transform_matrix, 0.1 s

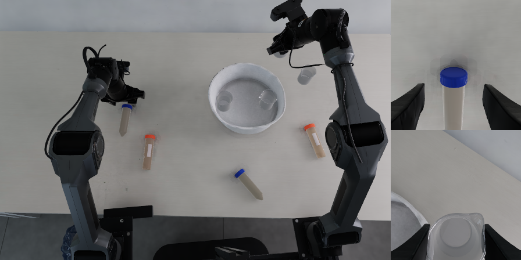R 531 -246 239, 46 13 -88, 43 -90 8, 52. L 462 259 66, 4 -1 -100, -17 -99 0, 61. Camera 4 37 959, 35 -1 -94, -7 -100 -2
right matrix: 0.779 0.427 0.459 0.531 0.414 -0.900 0.135 -0.246 0.471 0.085 -0.878 0.239; gripper: 0.052
left matrix: 0.984 -0.172 0.036 0.462 -0.172 -0.985 -0.011 0.259 0.037 0.004 -0.999 0.066; gripper: 0.061

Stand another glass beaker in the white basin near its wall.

right matrix: 0.827 0.293 0.480 0.533 0.278 -0.955 0.104 -0.212 0.489 0.047 -0.871 0.235; gripper: 0.041
left matrix: 0.984 -0.172 0.036 0.462 -0.172 -0.985 -0.011 0.259 0.037 0.005 -0.999 0.067
